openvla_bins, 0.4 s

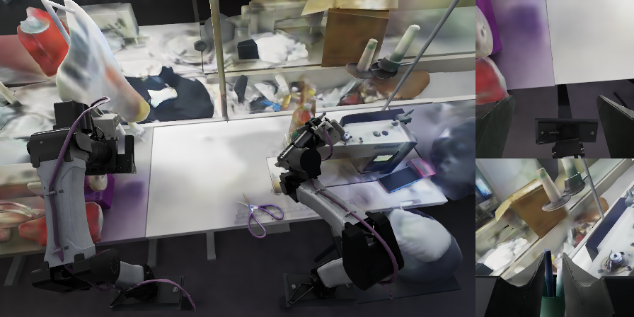R 256 -117 718, 70 -70 15, 70 71 5, 18. L -343 32 698, 0 9 100, 100 -4 1, 87. Camera 901, -1 -56 -83

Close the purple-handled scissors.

120 144 111 108 125 112 223 128 128 128 128 128 128 255
